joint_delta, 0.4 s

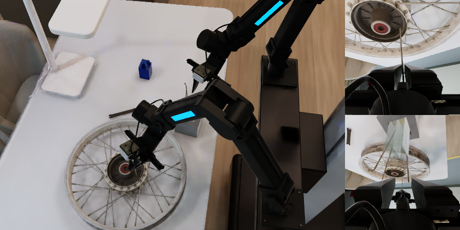R joints 15 79 26 -2 -25 -40, 266 -105 229, 38 56 -73, -87 49 -8, 26. L joints -25 126 75 -21 -45 -67, 441 183 186, 47 56 -68, -76 65 2, 1. Camera 246 607 1218, 8 -52 -85, -99 -15 0

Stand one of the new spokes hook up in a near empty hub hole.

R503500492499503511501 L500500500499500498499
